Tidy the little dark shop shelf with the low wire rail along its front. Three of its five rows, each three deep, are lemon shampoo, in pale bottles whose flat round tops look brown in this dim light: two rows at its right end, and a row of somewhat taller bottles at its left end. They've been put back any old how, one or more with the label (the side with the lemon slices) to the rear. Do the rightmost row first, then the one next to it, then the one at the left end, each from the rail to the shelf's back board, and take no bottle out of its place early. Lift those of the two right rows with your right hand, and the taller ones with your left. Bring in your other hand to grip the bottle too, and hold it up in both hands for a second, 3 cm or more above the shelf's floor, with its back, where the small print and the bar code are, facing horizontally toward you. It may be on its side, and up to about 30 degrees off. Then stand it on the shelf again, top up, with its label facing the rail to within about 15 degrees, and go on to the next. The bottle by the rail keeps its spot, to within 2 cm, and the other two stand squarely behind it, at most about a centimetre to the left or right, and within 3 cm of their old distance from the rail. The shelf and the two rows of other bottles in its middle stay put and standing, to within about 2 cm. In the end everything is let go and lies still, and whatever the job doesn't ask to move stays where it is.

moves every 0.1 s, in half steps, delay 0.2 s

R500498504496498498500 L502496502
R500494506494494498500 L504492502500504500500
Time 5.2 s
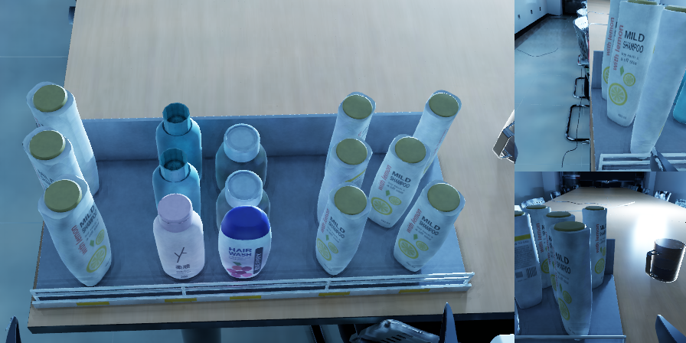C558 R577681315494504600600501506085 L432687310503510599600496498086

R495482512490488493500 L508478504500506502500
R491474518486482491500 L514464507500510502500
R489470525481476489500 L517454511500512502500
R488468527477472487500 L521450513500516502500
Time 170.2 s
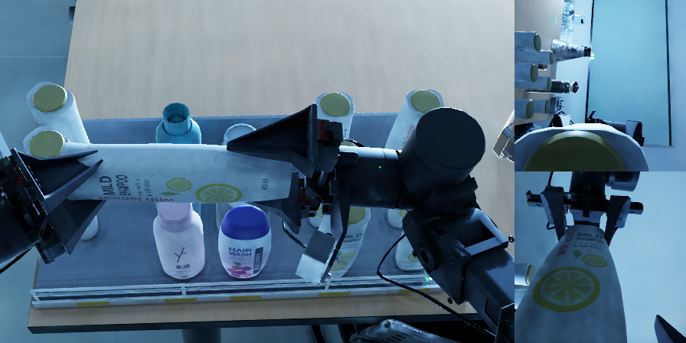C558 R504638331400498502502400496085 L474639332580501560501400500049

R568524498490498497500 L496470496512500503490
R568526498490498497500 L494466498512500507490
R554526497488498495500 L486462499509500519490
R540524498488496495500 L482460501508502527490
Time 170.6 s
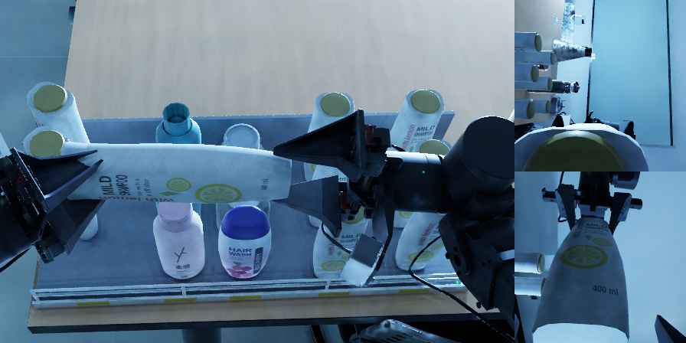C558 R515639331400499503501400495085 L474639332580502560502400500049

R520524499488496497500 L476462503506502534490
R506526500486498497500 L476468505504502540490
R500526502486500497500 L474472503503502544490
R500526504486500497500 L474472503503502546490
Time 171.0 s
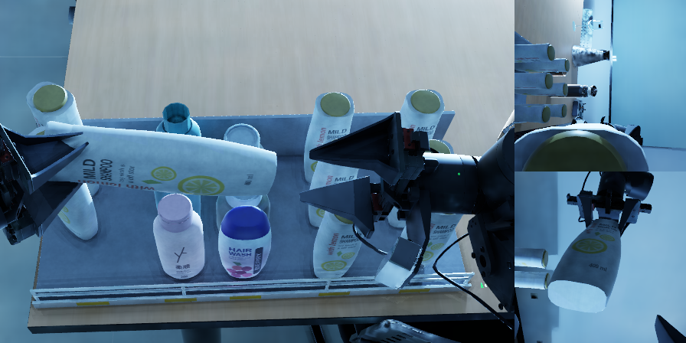C558 R522639330400499502501400494085 L470634334578515561520402500049

R502524504488500499500 L472474502501502546490
R502524504488500499500 L472474502501502544490
R500518504490500499500 L472476502501502544490
R500510502494500498500 L474476503504502542490
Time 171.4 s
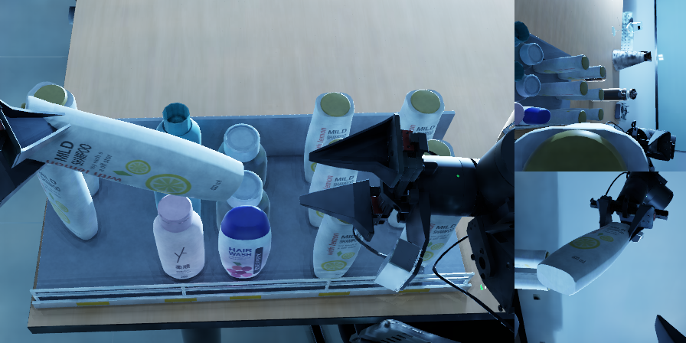C558 R522640330400499502501400496085 L464630335570539560547412502049

R500508502 L474478503504502542490
R500504502 L476482503502502542490
L478490503502502542490
L480496503501502544490
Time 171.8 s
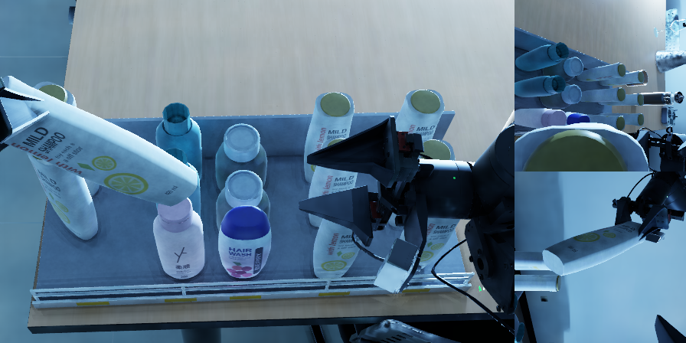C558 R522643330400500502500400500085 L458627337555558560570429504049

L482506503501500544490
L482514505502500542490
L486532507504498542490
L491546512506498542490
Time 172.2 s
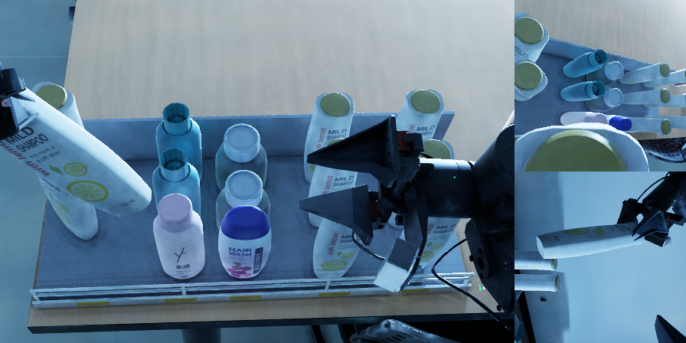C558 R522642330400500502500400500085 L454628338536572559588452505049

L499554514508498537490
L503552518512498531490
L505552518513496525490
L507552518513496521490
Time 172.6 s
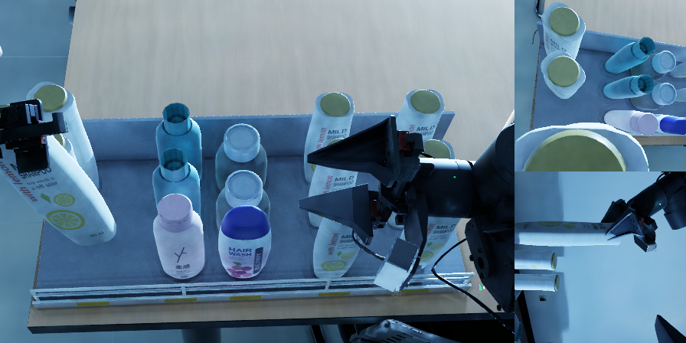C558 R522642330400500502500400499085 L452639338518581555597475506049

L507552518513496517490
L507550518513496517490
L507550518513496513490
L507552516513496511490
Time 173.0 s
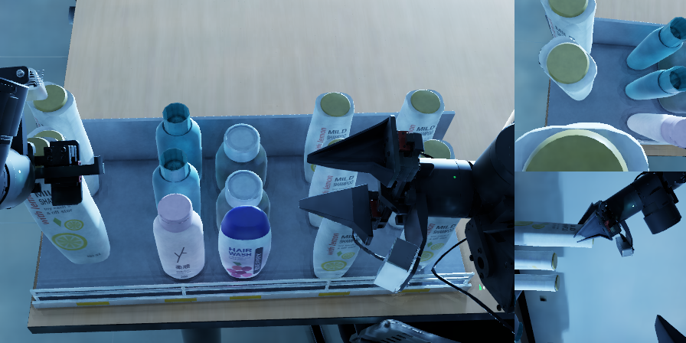C558 R522642330400500502500400499085 L454654339505583555599490506049

L503524514514496505490
L501516516514496505490
L501516516514496503490
L499514514512496503490
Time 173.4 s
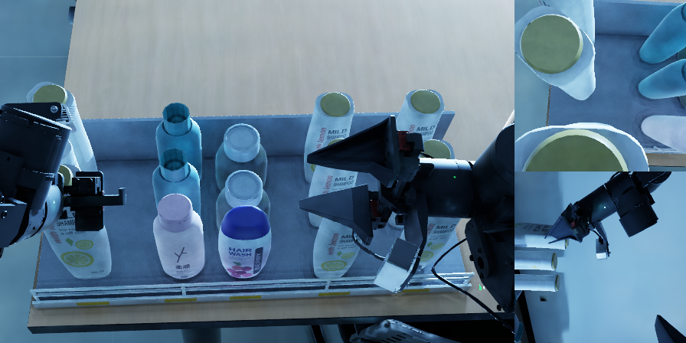C558 R522642330400500502500400499085 L456668339499583556600498505049

L499510512510496503490
L497506512512496501490
L497506512512496501490
L497502510510496501490
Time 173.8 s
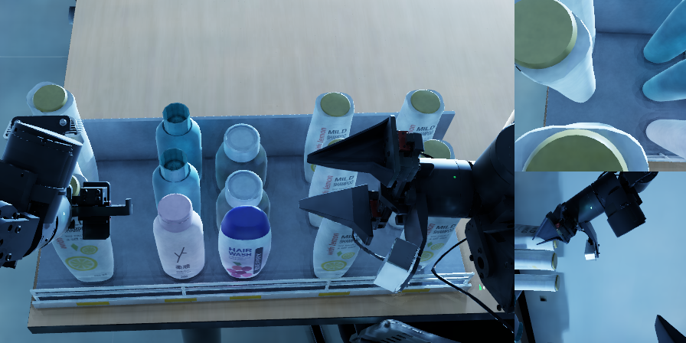C558 R522642330400500502500400499085 L456673340497582556600499506049

L497494512510496501490
L497494512510496501490
L495498512510496501490
L495498510510496501490
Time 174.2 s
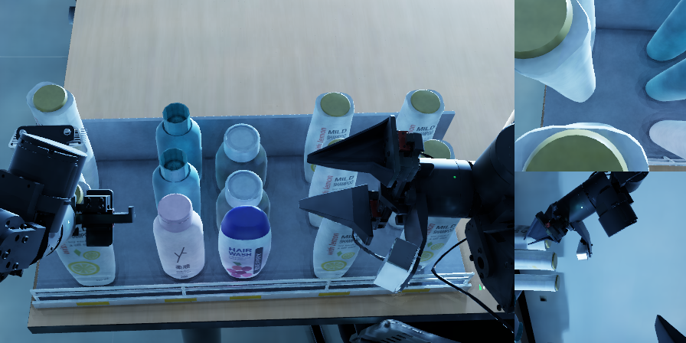C558 R522642330400500502500400499085 L456677340497582557600500506049

L498498504502498500520
L498500496496500502520
L498500496496500502518
L496502496
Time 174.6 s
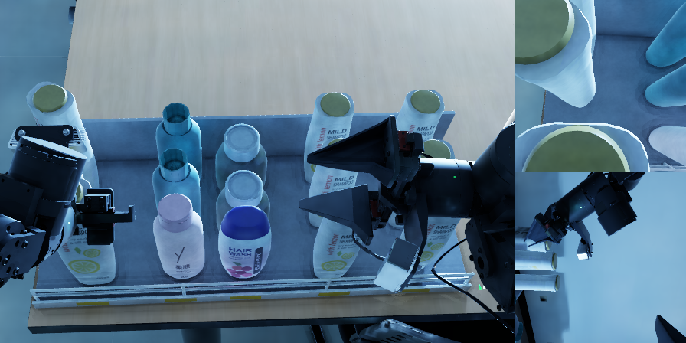C558 R522642330400500502500400499085 L456677341497580559600499506050

hold
hold
hold
hold
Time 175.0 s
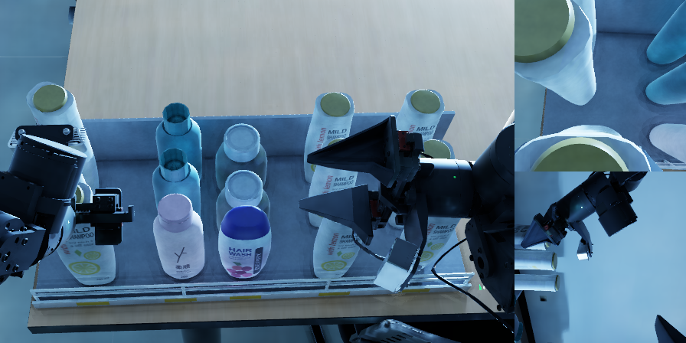C558 R522642330400500502500400499085 L456677340497581558600500506068

hold
hold
hold
hold
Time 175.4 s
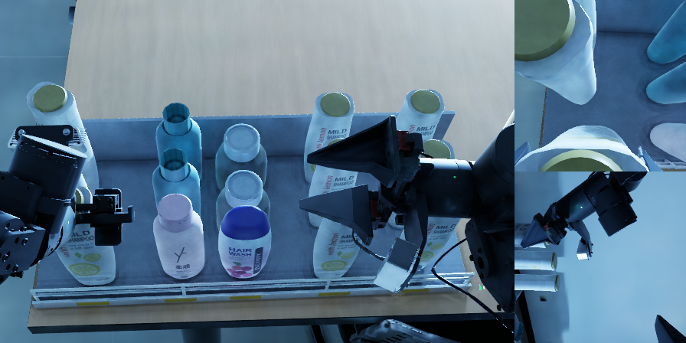C558 R522642330400500502500400499085 L456677340496581558600500506068

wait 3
L500494500
L500488500
L502474502
L502464502
L503446510496502500500
L503436516492502500500
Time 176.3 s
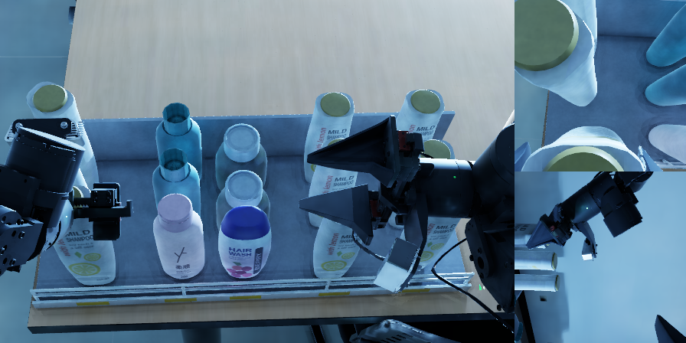C558 R522642330400500502500400499085 L456674341496581558600500506068

L491452524484506499509
L481476521478508501509
L477492517476510501506
L488496507482510499500
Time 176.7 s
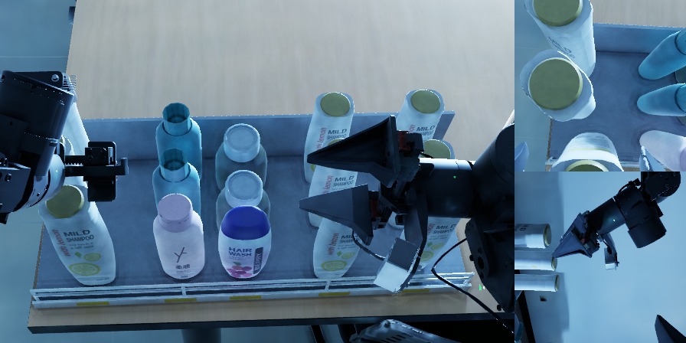C558 R522642330400500502500400499085 L455662346497583555600500506074

L492500506488508499500
L494502508490506499500
L491504510492506500500
L492504508492506500500
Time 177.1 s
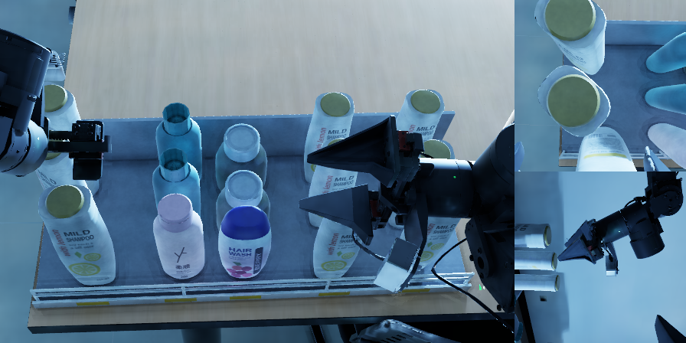C558 R522642330400500502500400499085 L451661348498588547600500503077

L494502508494506500500
L496504508494504498500
L496504508494504498500
L498504504494504498500
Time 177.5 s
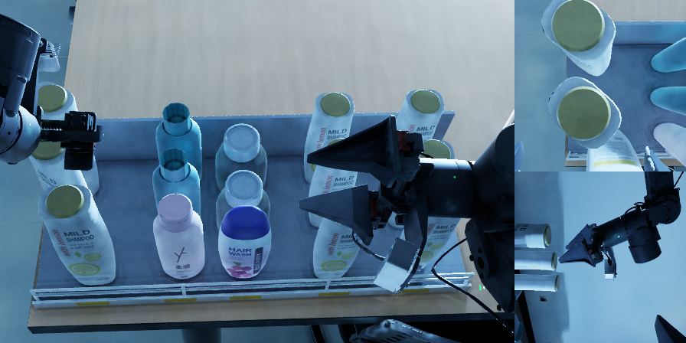C558 R522642330400500502500400499085 L449661351499590544600501501077

hold
L504502496
L504500498
L504502498
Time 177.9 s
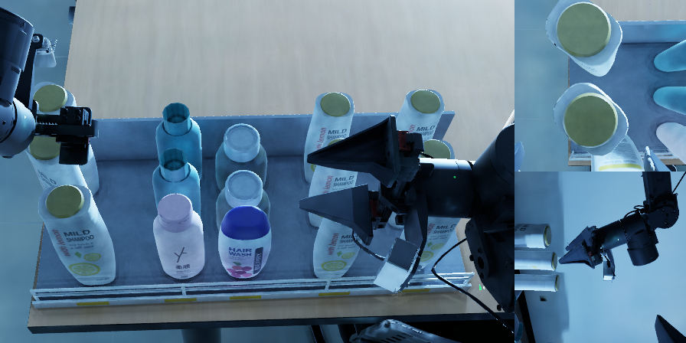C558 R522642330400500502500400499085 L448661352499591542600501500077

L504502498
hold
hold
hold
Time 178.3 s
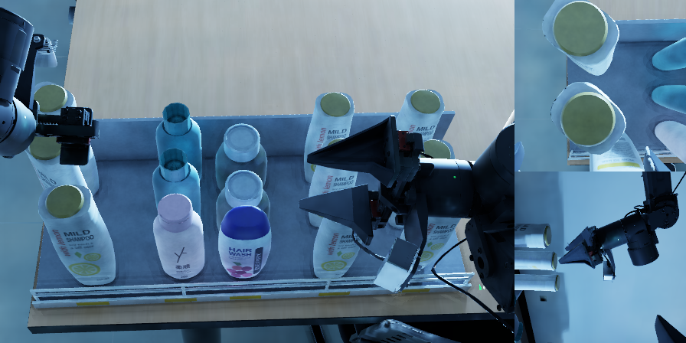C558 R522642330400500502500400499085 L448661352500591541600500499077

L500504506
L501508512
L501522520500502500500
L501532526
L501544526504502500500
L501550520
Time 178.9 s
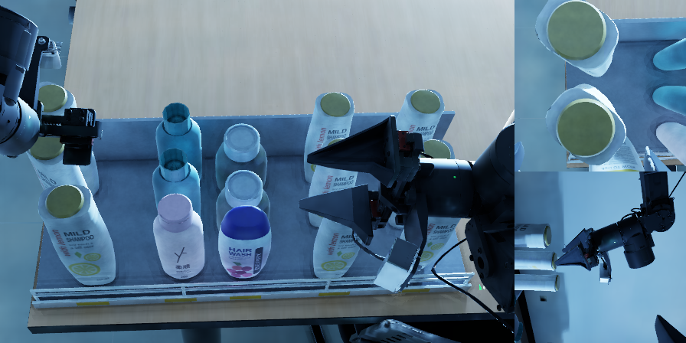C558 R522642330400500502500400499085 L448664354500592540600500499077

L501540514
L499526512506500498500
L499514510
L500510506
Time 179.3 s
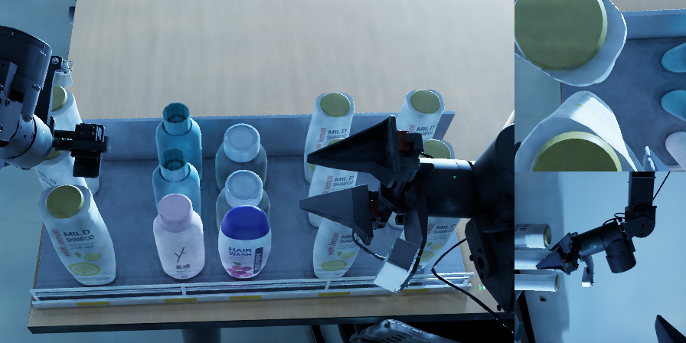C558 R522642330400500502500400499085 L448674356500592539600501498077

L500500504504500500460
L500494504504500500460
L500492504504500500460
L502492504504500500460
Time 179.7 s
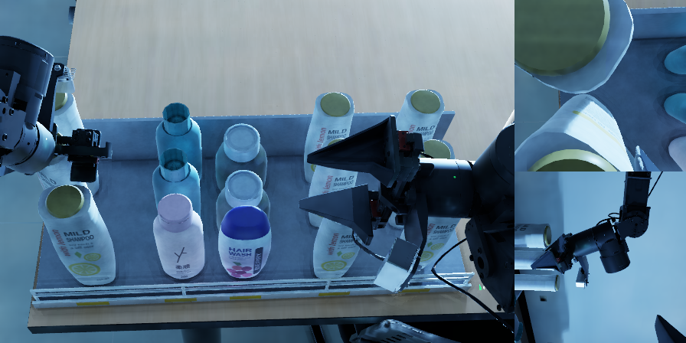C558 R522642330400500502500400499085 L448678357500592540600501498058

L502492504504500498460
L500492504504500498460
R500492494 L502480504
R501484488500504500500 L500470506508500498490
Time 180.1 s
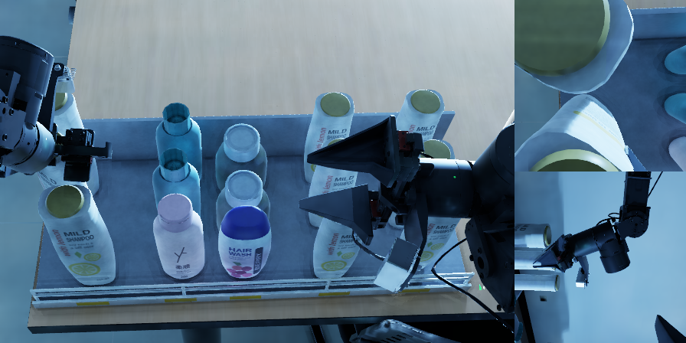C558 R522642330400500502500400499085 L448678357500592540600501498051

R501478484 L500448506510498499490
R501476486500508498500 L498430506512498497490
R500488494488506499500 L488414499514496495490
R500494498478504501500 L480418491510494493490
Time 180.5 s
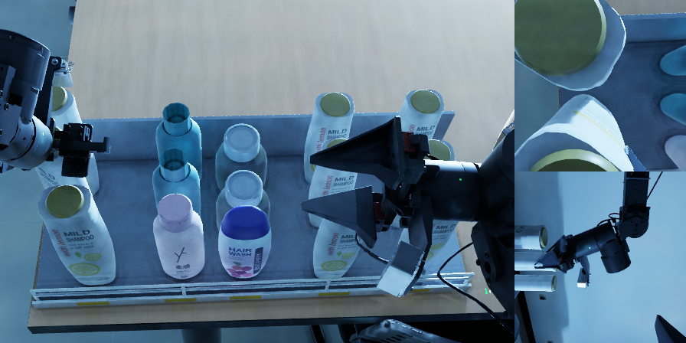C558 R522639328400501503499400500085 L449673357501591542600500497051

R498500502478502501500 L481438489506494494490
R498500502468502502500 L479436487510494493490
R498500500458500502500 L477430483513492489490
R500498500452500503500 L473418480515490487490
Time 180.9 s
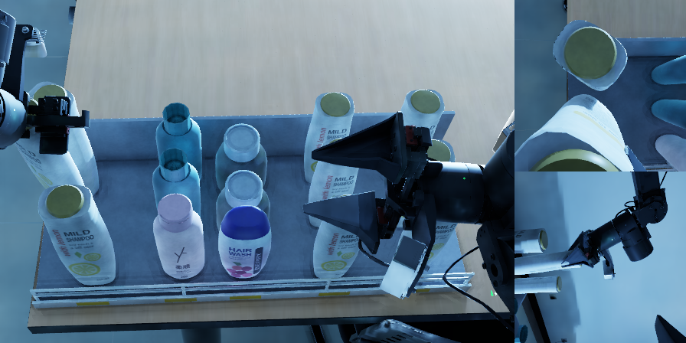C558 R522638328400501505499401511085 L446661356503589546600497500051

R500498500452500503500 L473414480517490483490
R500500500454500503500 L475418479517490481490
R500500500454500501500 L475422477517490479490
R500500500466500502500 L485442485515494485490
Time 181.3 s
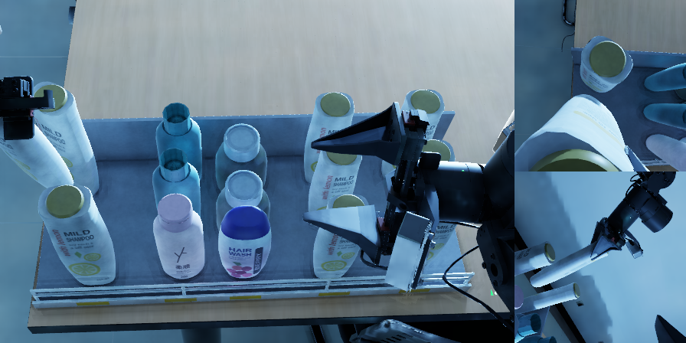C558 R522638328400501505501407537085 L440648352506585553599489505051

R500502500460500502500 L489440483515494479490
R500500498452500503500 L489432479518494473490
R500502498454500501500 L489430477518494473490
R498502500446500503500 L503434478518498467490
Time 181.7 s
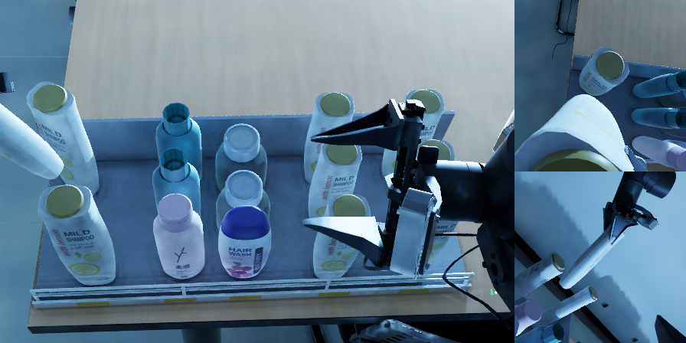C558 R522638328400501505502419559085 L436638349512580559597479509051

R498500500436500502500 L515442479514502459490
R500498500430500504500 L531454480511506451490
R500500500426500504500 L541462480509508448490
R500500500426500504500 L553474485509512448490
